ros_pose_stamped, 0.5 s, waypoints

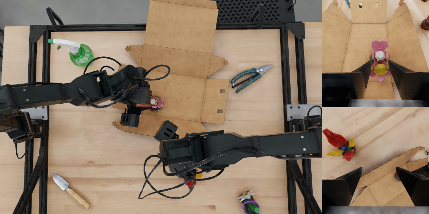R -53 -39 113, -6 31 -95, 54 81 23, 79. L 92 60 60, -10 -60 -80, -99 14 3, 40. Camera -1 -3 847, 9 2 -100, 0 -100 -2
right_pose: {position: {x: -0.0532, y: -0.0386, z: 0.1132}, orientation: {x: -0.276, y: -0.948, z: -0.142, w: 0.071}}
right_gripper: {position: 0.0793}
left_pose: {position: {x: 0.0917, y: 0.0605, z: 0.0601}, orientation: {x: 0.626, y: -0.712, z: 0.200, w: 0.248}}
left_gripper: {position: 0.0395}

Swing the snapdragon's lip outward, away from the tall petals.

right_pose: {position: {x: -0.1419, y: -0.0786, z: 0.1163}, orientation: {x: 0.086, y: -0.996, z: -0.018, w: 0.001}}
right_gripper: {position: 0.0796}
left_pose: {position: {x: 0.0895, y: 0.0481, z: 0.0636}, orientation: {x: 0.651, y: -0.743, z: 0.095, w: 0.122}}
left_gripper: {position: 0.0391}
